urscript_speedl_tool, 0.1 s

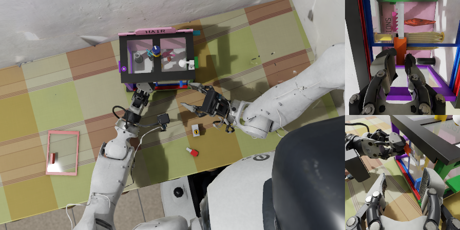R 38 1039 155, -93 14 35, 36 0 93, 60. L -89 1064 199, 41 -1 91, 0 100 1, 13. Camera 1185, -1 100 8, 100 1 0

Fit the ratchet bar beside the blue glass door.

speedl(in_tool([0.000, 0.000, 0.000, 0.00, 0.00, 0.00]), a=5) # right
rq_move(128) # right
speedl(in_tool([0.015, 0.002, 0.004, 0.00, 0.00, 0.00]), a=5) # left
rq_move(255) # left
